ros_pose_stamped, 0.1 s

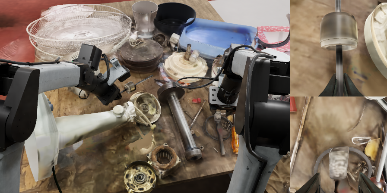R 390 -320 54, 13 -2 -99, -18 -98 0, 43. L 479 18 51, 35 -50 -79, -81 -58 0, 8. Camera -99 -53 681, 67 -3 -74, -4 -100 0
right_pose: {position: {x: 0.3897, y: -0.3198, z: 0.0543}, orientation: {x: 0.994, y: -0.090, z: 0.066, w: 0.006}}
right_gripper: {position: 0.0429}
left_pose: {position: {x: 0.4790, y: 0.0176, z: 0.0507}, orientation: {x: 0.842, y: -0.434, z: 0.284, w: 0.148}}
left_gripper: {position: 0.0076}

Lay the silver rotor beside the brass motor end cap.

right_pose: {position: {x: 0.3871, y: -0.3190, z: 0.0279}, orientation: {x: 0.993, y: -0.085, z: 0.075, w: 0.004}}
right_gripper: {position: 0.0428}
left_pose: {position: {x: 0.4785, y: 0.0177, z: 0.0204}, orientation: {x: 0.844, y: -0.433, z: 0.280, w: 0.151}}
left_gripper: {position: 0.0000}
